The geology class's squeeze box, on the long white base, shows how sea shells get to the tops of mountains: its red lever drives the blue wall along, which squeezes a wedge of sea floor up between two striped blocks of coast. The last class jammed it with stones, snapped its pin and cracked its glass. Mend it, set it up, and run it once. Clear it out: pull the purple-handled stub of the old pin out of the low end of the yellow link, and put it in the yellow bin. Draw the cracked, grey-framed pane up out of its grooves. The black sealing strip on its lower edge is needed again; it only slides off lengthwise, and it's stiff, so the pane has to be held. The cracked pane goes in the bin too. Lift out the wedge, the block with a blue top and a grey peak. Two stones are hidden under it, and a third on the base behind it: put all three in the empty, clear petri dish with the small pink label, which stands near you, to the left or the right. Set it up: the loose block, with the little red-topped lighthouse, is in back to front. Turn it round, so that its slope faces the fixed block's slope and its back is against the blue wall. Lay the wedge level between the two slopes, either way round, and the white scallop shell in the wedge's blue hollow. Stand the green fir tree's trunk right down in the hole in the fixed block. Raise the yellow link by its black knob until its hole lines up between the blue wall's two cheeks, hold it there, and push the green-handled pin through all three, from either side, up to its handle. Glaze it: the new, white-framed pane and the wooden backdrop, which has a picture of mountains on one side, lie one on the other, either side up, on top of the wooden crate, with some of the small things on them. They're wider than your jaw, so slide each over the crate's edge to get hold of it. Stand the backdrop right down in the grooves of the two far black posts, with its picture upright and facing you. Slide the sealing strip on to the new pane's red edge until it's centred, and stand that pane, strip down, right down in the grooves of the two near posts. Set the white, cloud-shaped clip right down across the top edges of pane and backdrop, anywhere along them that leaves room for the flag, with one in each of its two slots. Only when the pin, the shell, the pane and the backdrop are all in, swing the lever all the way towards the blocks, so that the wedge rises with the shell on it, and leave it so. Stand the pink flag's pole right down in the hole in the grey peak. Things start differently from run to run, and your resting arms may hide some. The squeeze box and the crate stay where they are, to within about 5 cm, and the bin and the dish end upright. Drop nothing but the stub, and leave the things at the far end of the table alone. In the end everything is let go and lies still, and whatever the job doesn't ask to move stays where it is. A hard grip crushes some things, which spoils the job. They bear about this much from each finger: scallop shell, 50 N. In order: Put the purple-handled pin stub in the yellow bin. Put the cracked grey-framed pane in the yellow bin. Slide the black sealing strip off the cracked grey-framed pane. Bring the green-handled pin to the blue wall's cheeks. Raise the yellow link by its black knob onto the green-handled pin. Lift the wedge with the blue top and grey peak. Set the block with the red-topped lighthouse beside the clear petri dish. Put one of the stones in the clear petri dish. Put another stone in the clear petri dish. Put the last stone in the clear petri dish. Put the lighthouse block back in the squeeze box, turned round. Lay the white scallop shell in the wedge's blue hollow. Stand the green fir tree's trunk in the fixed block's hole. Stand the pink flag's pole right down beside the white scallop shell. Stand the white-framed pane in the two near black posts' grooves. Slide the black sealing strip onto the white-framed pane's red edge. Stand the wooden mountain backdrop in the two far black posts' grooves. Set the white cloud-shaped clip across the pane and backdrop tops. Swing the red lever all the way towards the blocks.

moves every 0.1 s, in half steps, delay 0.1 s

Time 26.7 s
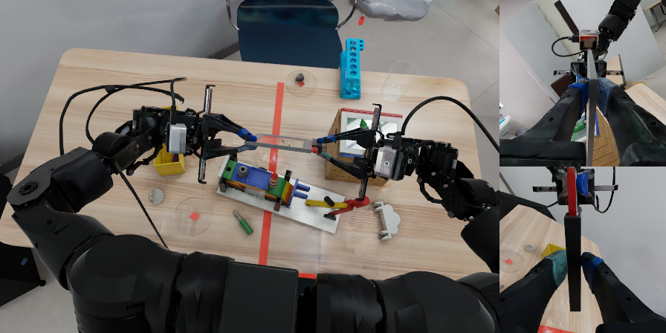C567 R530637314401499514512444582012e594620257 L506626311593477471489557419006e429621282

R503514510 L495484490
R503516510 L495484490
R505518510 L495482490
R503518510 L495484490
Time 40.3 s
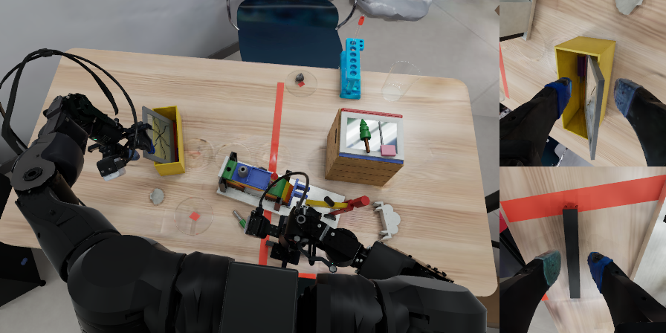C567 R521708285490600501527502596025e570645255 L442687333544590498411543487039e430618286

R540440531506504500507 L515476469496480499519
R537456528504504499500 L520488467497486497509
R538460531504504499500 L522496463494484498500
R545458533504506499500 L529500462494476498500
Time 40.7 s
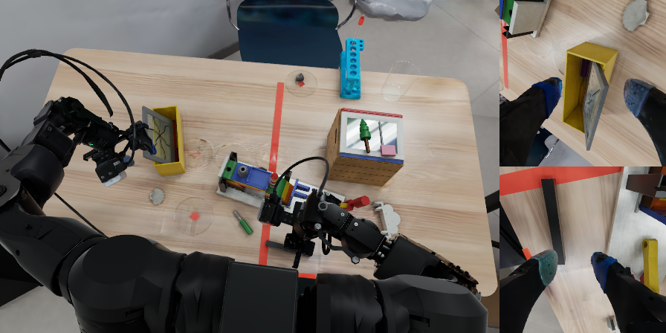C567 R528698289490599503529500596031e577642256 L444682329545589502414544475058e423614278

R552458538505506498500 L531502456494478498500
R550458537505506498500e540458519 L529504462492478499500
R551458540505508498500e541454521 L527504467492476499500
R549464535506506496500 L525502473494478498500
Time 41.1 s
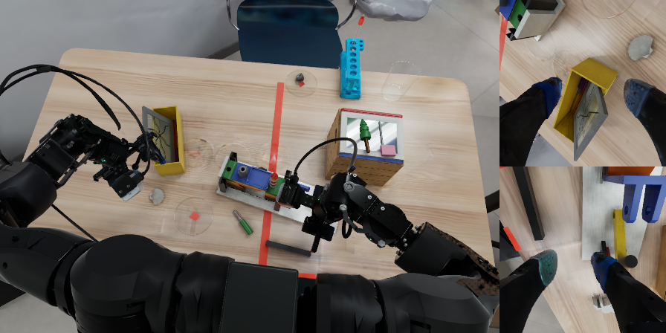C567 R538690297491599506535497594031e583636258 L450683322545589506420543457058e419611272

R538480529503504497500 L523506478494474500500
R537488539503508499500 L525508484492468499500e496506482
R529498543504510499500 L530510483491466497500e497510484
R517506536507508498500e504486518 L530512483491464497500
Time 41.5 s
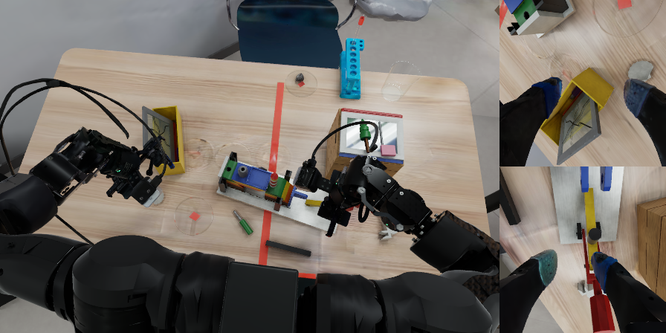C567 R546687303493599508539495592031e586631260 L456685319544589512433542439058e418611268

R505506517e505484517 L530514483490466498500
R504504501 L531512486490468498500
R505506493 L531510486490466498500
R502506494 L535510485491466497500
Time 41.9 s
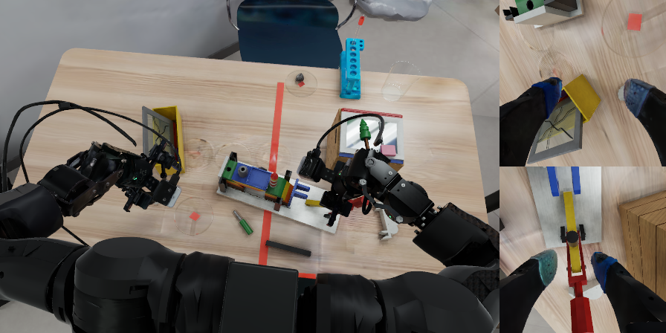C567 R547687308493599512542492591031e587630262 L461687317541590517453537420058e418613266

R502504494 L533512484491466497500
R500504494 L531512484491466497500
R501502496e507486509 L533510486491466497500e504508506
Re507484509 L534508489493466495500e505508510
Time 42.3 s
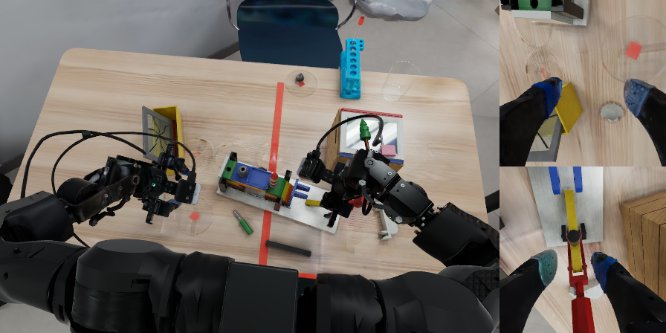C567 R547687307494599511542493591031e587629262 L466690314537591521477531408058e419616266

L532508493494468498500
L534508493492466497500
L536508490491466495500
L533510486493466495500
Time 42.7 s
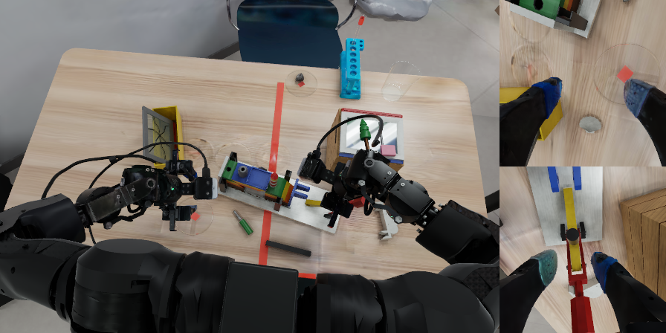C567 R547687307494599511541492591031e588628263 L472692312532591525502525403058e420620267

L532510488492464497500
L533510486491464497500
L534508489491464495500
L532510488491464495500
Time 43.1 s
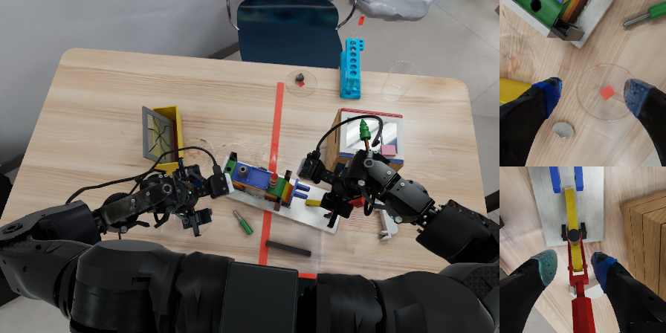C567 R547687307494599511541493591031e588628263 L478695310526593527529519406058e424626267

L532510488491464497500
L532510488491464497500
L534508489493464495500
L530510488491464497500
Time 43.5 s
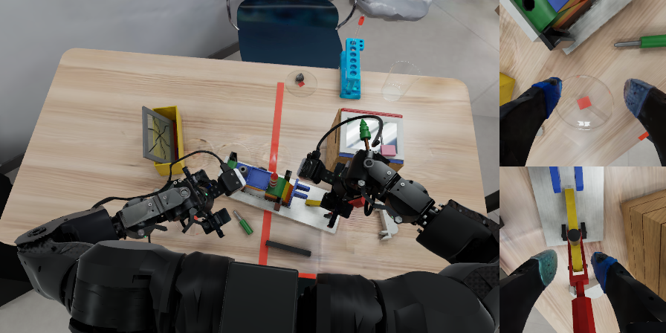C567 R547687307494599511541493591031e588628263 L484697308520594528553513416058e429633267

L530512488491464497500
L529512489491462497500
L528512489491462497500
L527512491492462497500
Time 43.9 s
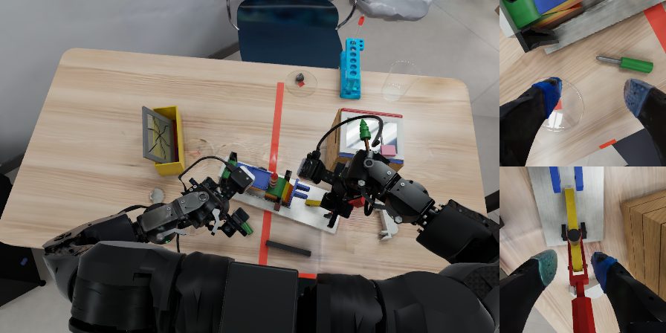C567 R547687307494599511541493591031e588628263 L490700306516595526574506433058e435639267

L524512492492464499500
L522512491492468499500
L517508495494478498500e532526477
L512506496496482499500e529524472
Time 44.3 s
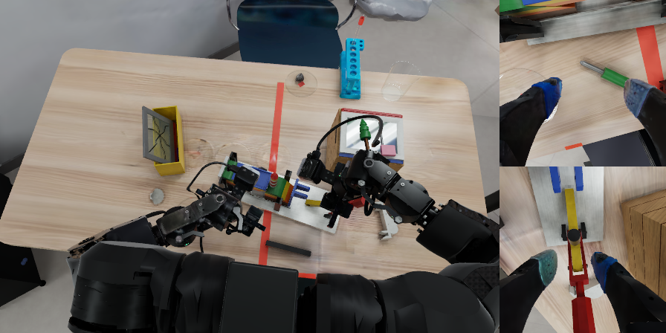C567 R547687307494599511541493591031e588628263 L495702304511596524587503451058e442645266

L511508493494482498500
L511508493494482498500
L508506496496482499500
L508506495496484499500e530516477
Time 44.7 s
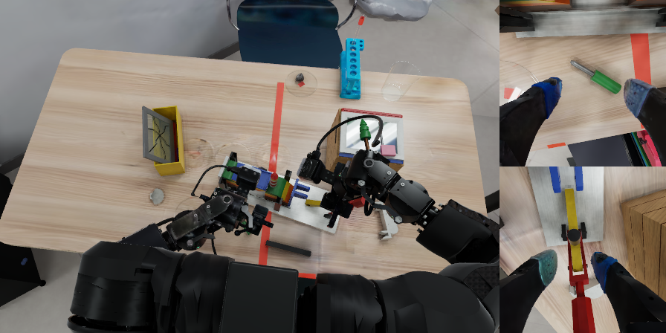C567 R547687307494599511541493591031e588628263 L497703303509597522593500462058e447648262

L508504496497486501500e534518472
L506504494496492499500
L501502496
hold
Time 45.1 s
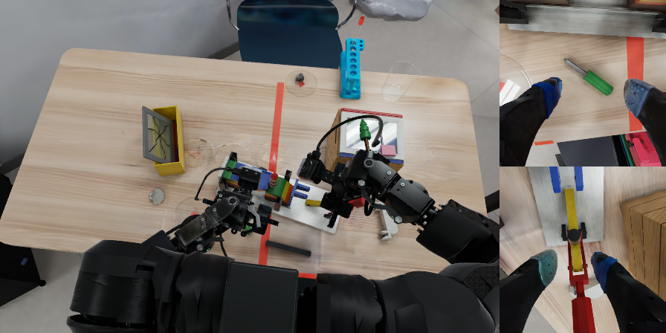C567 R547687307494599511541493591031e588628263 L499704303508597521595499469058e451650259

hold
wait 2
L500510500
L501518496
L500534494499500502500
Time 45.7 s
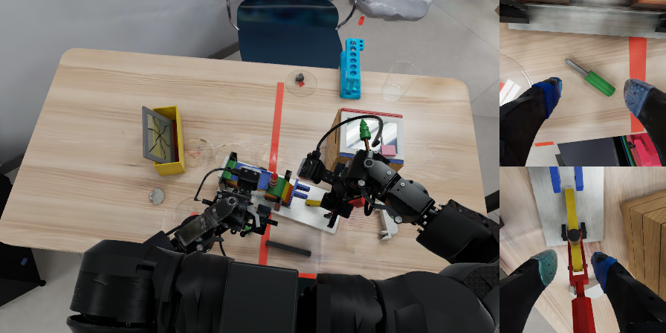C567 R547687307494599511541493591031e588628263 L498705303507597521595500469058e452650258

L500544494501502504500e527510473
L492540487506508502500e515506459
L489532479510510497500
L478518479517516495484
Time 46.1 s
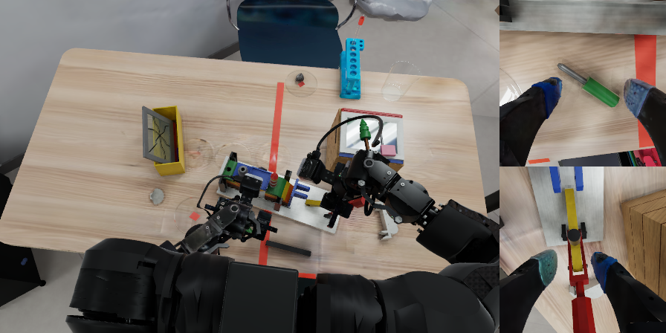C567 R547687307494599511541493591031e588628263 L499712301509596525594500466058e454651253

L471508485519518494485
L477502487512514496492
L486498493511512493493
L485498499513512492493
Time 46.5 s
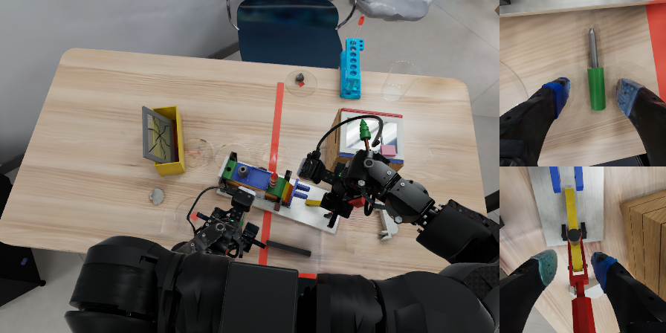C567 R547687307494599511541493591031e588628263 L495714298516593534590501456042e448649247

L484500496509508499500
L498500495504504501495
L512496496
L510498495
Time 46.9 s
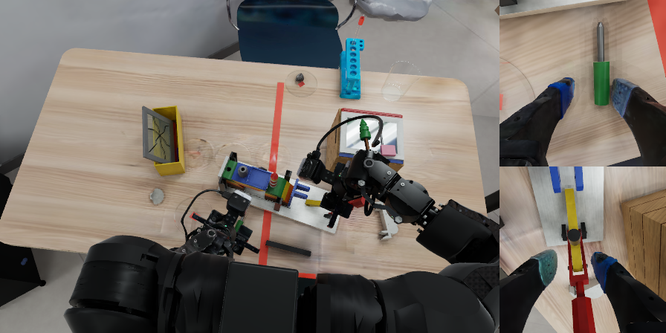C567 R547687307494599511541493591031e588628263 L493714298519591538588502452034e445647246

L508500495
L511500493
L508500495
L505500498
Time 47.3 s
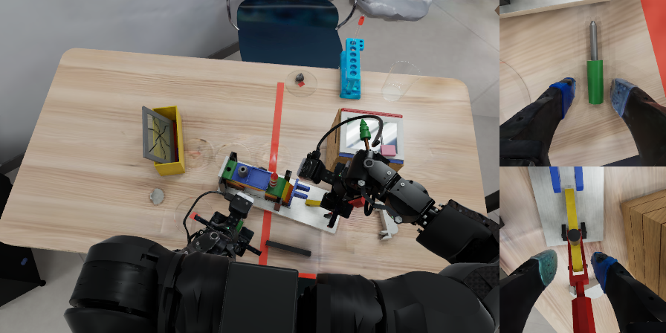C567 R547687307494599511541493591031e588628263 L494714297519591538587502451033e445647245

hold
hold
L502502501501490498500
L502504501501480496500
L501504498501486498468
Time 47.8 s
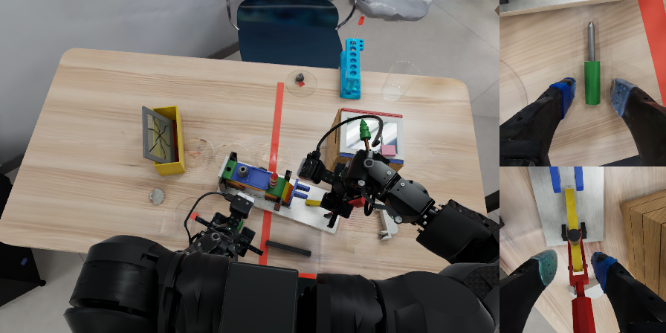C567 R547687307494599511541493591031e588628263 L495714297518590539589502455033e446648245

L499504497498496499468
L496502501500498500483
L496502501500498500487
L496502501500500500487
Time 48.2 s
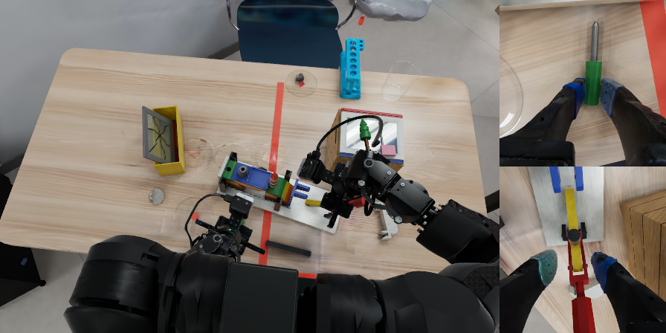C567 R547687307494599511541493591031e588628263 L495714297518590540591500458014e447648244

L496502501499500502487
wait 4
L498488499
R501498498498500499500 L498476499
L508456495499500491490
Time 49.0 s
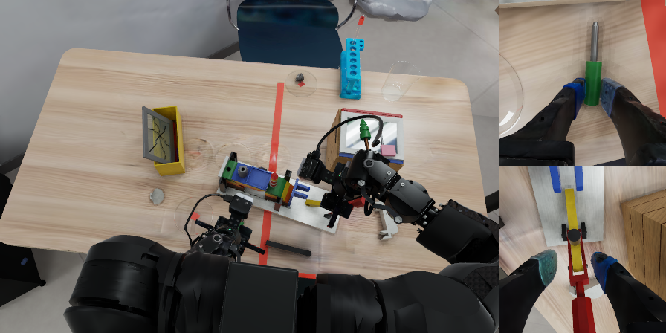C567 R547687307494599511541493591031e588628263 L495713296517590539591500459014e447648243

L517446489497498484490
L529448479492498476490
L541452475491498467490
L543458471490498464490e498488465
